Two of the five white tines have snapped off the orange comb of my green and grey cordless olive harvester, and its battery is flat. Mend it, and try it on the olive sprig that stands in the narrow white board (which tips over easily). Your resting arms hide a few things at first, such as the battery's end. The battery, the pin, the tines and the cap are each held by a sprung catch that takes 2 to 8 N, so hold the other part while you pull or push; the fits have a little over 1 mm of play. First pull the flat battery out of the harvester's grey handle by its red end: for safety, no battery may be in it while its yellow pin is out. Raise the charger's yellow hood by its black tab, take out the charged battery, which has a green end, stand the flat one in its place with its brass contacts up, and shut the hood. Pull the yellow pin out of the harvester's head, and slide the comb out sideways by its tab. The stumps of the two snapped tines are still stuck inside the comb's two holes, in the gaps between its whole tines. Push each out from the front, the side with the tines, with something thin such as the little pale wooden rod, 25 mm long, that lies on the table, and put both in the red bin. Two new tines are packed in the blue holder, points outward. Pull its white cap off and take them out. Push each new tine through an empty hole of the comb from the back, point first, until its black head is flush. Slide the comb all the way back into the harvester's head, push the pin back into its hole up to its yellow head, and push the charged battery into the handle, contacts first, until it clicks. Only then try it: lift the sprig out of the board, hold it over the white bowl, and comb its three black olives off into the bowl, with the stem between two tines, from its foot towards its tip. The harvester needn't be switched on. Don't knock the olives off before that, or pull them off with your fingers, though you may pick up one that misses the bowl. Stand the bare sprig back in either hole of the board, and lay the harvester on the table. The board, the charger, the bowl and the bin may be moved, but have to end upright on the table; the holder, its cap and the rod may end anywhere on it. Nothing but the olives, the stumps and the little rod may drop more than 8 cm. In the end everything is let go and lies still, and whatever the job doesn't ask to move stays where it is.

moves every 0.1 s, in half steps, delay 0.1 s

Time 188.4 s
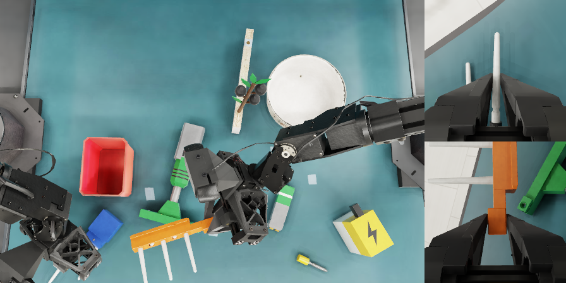C578 R490665248450569447474547585018 L423691229481586453417511554005

R454492536495492487490 L497490498490488483496
R457492539492496490490 L499492497492488483496
R453492545489500488490 L497492498491486482496
R448492556485500483490 L496492499491484477496
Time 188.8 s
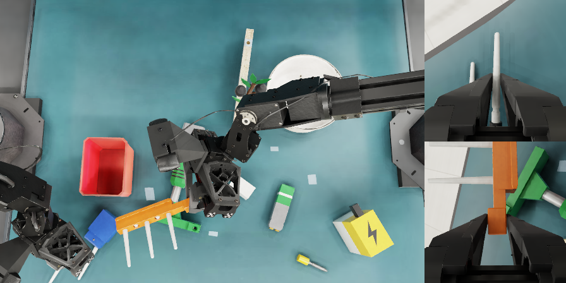C578 R483665256459571443476552582018 L423691229494585447415523548005

R459492547489502488490 L498494499494488484496
R459490550485504490490 L499494502495486482496
R456490547478504490490 L499496504496484478496
R453490552475504488490 L498496503497484476496
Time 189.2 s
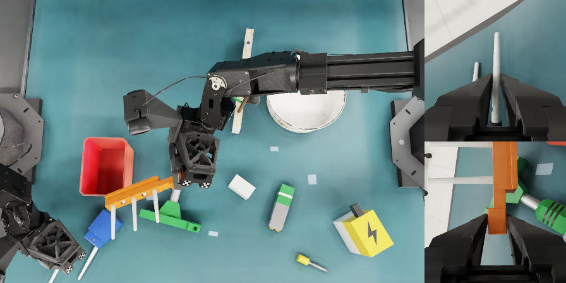C578 R477665266465571439483560578018 L422690229508583445416535541005

R450490560466508489490 L503494507501478474496
R450488560461508490490 L507494512504474469496
R453490548456508494490 L511490519511472469496
R459488535452506496490 L515488524516468470496
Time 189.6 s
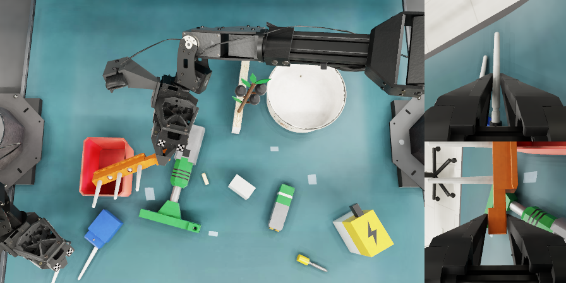C578 R470667278467561428493575566018 L423689230529581449419549531005

R465486523452506499490 L516482526520470477496
R478486507466502501490 L509488523517476490496
R478484504466502504490 L509480523518472495496
R478486500460502502490 L509466523522470496496
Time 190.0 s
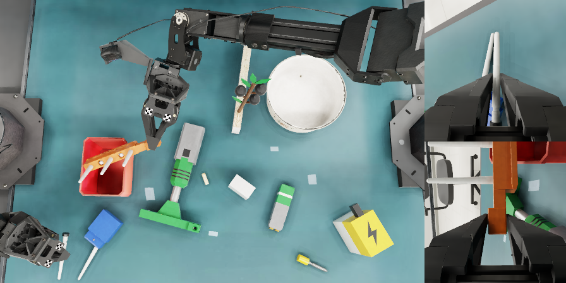C578 R467667281467545417497587549018 L425688234545582465421555527005

R479490505453504502490 L508454524528470497496
R479488513452508504490 L508442527532472502496
R481488514452508504490 L509434530533472508496
R484488513453508505490 L515424532530476509496
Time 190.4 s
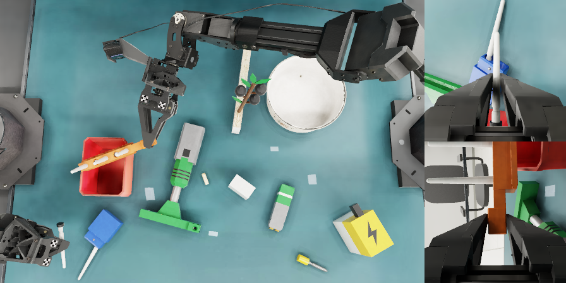C578 R464669282464524410502597525017 L426680240548587491417549525005

R488490511456508504490 L519420532530478509496
R488486507467506506490 L518438527520482506496
R492494504481502507490 L526438530521482505496
R493502500490500508490 L533434534524484504496
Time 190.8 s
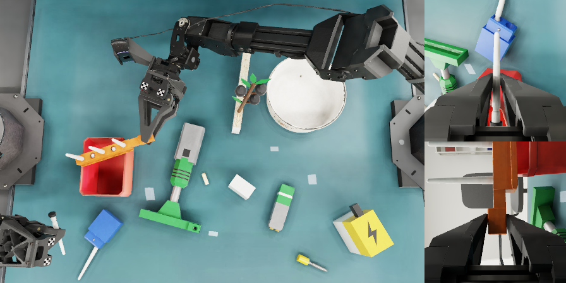C578 R463671284462507408504600506018 L428669245544589510412541525005

R493498500494500508490 L532440531522484503496
R495502497496500507490 L536442536524482504496
R496510499496500507490 L539440543528482505496
R496512499497500505490 L534450535522484503496
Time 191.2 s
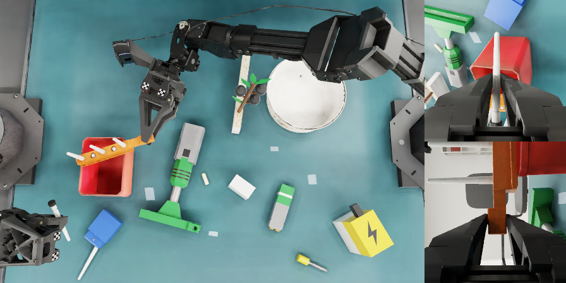C578 R463672284462505408502600504018 L433659252539588528409533523005

R495508497 L536450539524482504496
R495506497 L541446547530482506496
R497504498 L532458538522484503496
R497506498 L532458538524482504496
